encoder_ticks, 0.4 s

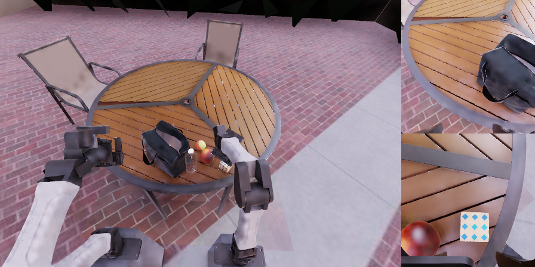R joints 12 113 83 -43 22 47, 407 -197 116, 35 -31 -88, -63 -78 2, 74. L joints 6 60 67 -48 0 0, 276 279 307, 76 7 -65, 10 -100 0, 74. Camera -56 -70 883, 65 0 -76, 5 -100 3
2185,3328,2996,1555,2298,2584,74,2119,2726,2810,1501,2052,2053,74

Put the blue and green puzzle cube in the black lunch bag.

2177,3317,2982,1574,2311,2598,74,2119,2726,2810,1501,2052,2053,74
